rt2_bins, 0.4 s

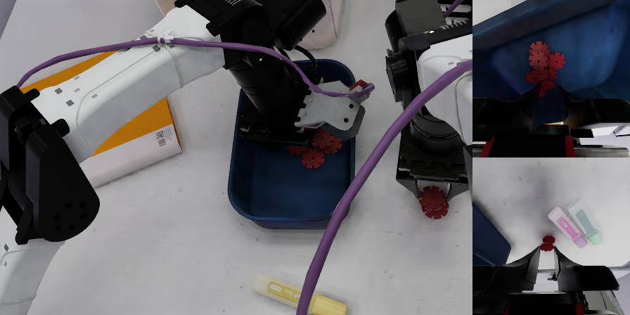R 295 -216 38, 12 -1 -99, -10 -99 0, 30. L 378 -15 23, -9 -20 -98, -97 25 3, 41. Camera 4 -194 689, 43 31 -85, 14 -95 -27

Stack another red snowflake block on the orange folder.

0 128 128 128 128 128 128 196 128 128 128 129 128 128 131
